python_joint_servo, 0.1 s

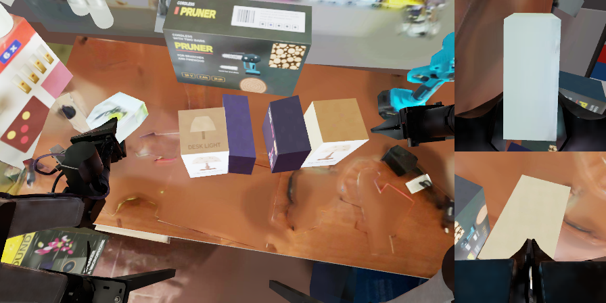R joints -15 115 107 -69 -20 63, 425 -335 161, 30 28 -91, -91 -19 -36, 0. L joints -4 98 22 55 -22 -98, 405 316 65, 88 32 -35, 33 11 94, 45. Camera 115 -19 708, 37 4 -93, 11 -99 0
right.servo_j([-0.271, 2.001, 1.861, -1.198, -0.355, 1.097])
right.gripper.move(0.000)
left.servo_j([-0.062, 1.716, 0.384, 0.955, -0.377, -1.706])
left.gripper.move(0.045)

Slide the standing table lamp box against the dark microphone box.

right.servo_j([-0.268, 1.999, 1.847, -1.181, -0.355, 1.098])
left.servo_j([-0.065, 1.706, 0.365, 0.969, -0.341, -1.691])
left.gripper.move(0.006)
